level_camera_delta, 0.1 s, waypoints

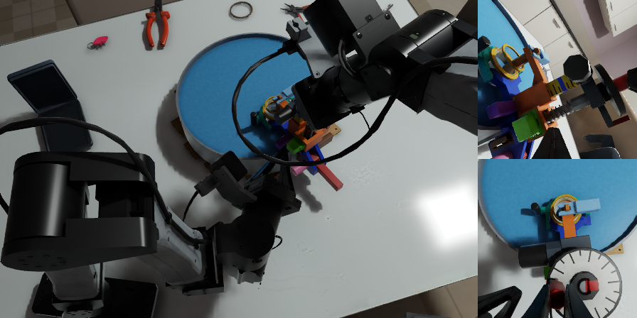R 66 524 365, -32 86 39, 85 8 52, 12. L 23 599 317, 32 5 95, 52 -84 -13, 0. Camera 737, -6 88 47, 100 7 0

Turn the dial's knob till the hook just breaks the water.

R524502501503510492494 L500500499500500500500
